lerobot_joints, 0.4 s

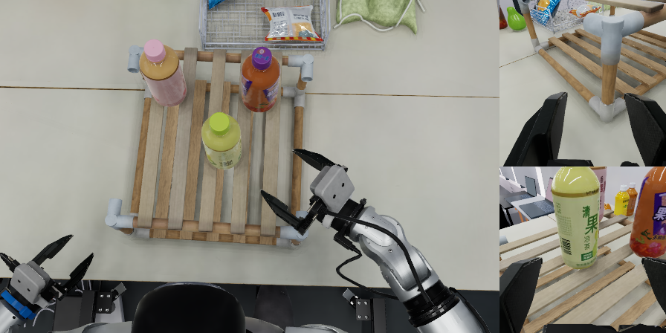R joints 10 -89 -20 -38 89 9 20, 255 -102 253, 59 78 -18, 79 -61 -5, 79. L joints 37 101 -48 0 -69 -90 -19, 151 242 126, 77 -60 -22, -63 -77 -8, 46. Camera 75 -54 947, 26 0 -96, 1 -100 0
{"right_j1.pos": 9.9, "right_j2.pos": -88.9, "right_j3.pos": -19.5, "right_j4.pos": -38.0, "right_j5.pos": 89.3, "right_j6.pos": 8.8, "right_j7.pos": 20.3, "right_grip.pos": 97, "left_j1.pos": 37.3, "left_j2.pos": 100.8, "left_j3.pos": -47.8, "left_j4.pos": -0.1, "left_j5.pos": -69.2, "left_j6.pos": -90.5, "left_j7.pos": -18.9, "left_grip.pos": 56}

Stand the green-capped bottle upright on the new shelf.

{"right_j1.pos": 9.8, "right_j2.pos": -89.0, "right_j3.pos": -21.5, "right_j4.pos": -37.4, "right_j5.pos": 89.2, "right_j6.pos": 9.5, "right_j7.pos": 21.3, "right_grip.pos": 99, "left_j1.pos": 37.3, "left_j2.pos": 100.8, "left_j3.pos": -47.8, "left_j4.pos": -0.1, "left_j5.pos": -69.2, "left_j6.pos": -90.5, "left_j7.pos": -18.9, "left_grip.pos": 56}
